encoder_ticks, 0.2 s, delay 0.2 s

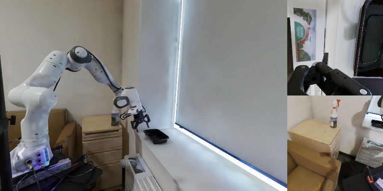R joints 9 37 -36 -118 49 163 64, 563 -336 132, 25 -22 -94, 73 -59 34, 87. Camera -369 -813 534, 88 46 -13, 46 -88 3
2152,2465,1639,701,2603,3897,2776,87

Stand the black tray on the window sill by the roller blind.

2200,2395,1600,626,2570,3894,2801,89
